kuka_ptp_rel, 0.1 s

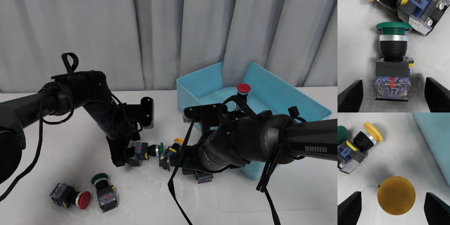R joints 33 113 -67 -31 24 50, 402 -92 75, 50 7 -86, 14 -99 0, 66. L joints -20 142 -113 -21 56 80, 479 64 27, 11 -34 -93, -99 -2 -11, 65. Camera -4 -12 576, 75 -1 -67, -2 -100 -1

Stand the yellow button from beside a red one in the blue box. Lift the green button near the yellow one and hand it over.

R: PTP_REL {A1 -0.15, A2 0.50, A3 -0.45, A4 0.55, A5 0.10, A6 -0.37}
R: GRIP(66.3)
L: PTP_REL {A1 -0.10, A2 0.42, A3 -0.23, A4 0.03, A5 -0.16, A6 -0.18}
L: GRIP(66.1)
